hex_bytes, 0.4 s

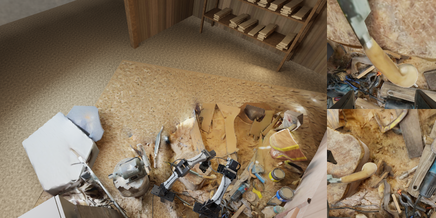R 503 1517 558, 18 88 43, 92 0 -38, 98. L 380 1724 640, 14 96 -23, 64 9 76, 53. Camera 1846, 0 79 61, 100 0 0

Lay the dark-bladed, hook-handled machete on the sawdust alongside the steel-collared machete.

8008008008008008000007E880588F80B7EC7C8746
